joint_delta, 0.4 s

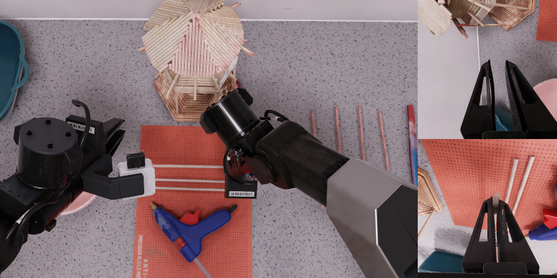R joints 40 126 -95 36 -1 129, 349 -39 62, 17 21 -96, -98 2 -17, 3. L joints -32 93 -53 -9 5 74, 368 127 195, 69 -38 -61, -66 1 -75, 16. Camera 149 7 857, 30 -2 -95, 0 -100 2

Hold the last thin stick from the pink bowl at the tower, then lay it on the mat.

R488551489500516501497 L509488515486499505501
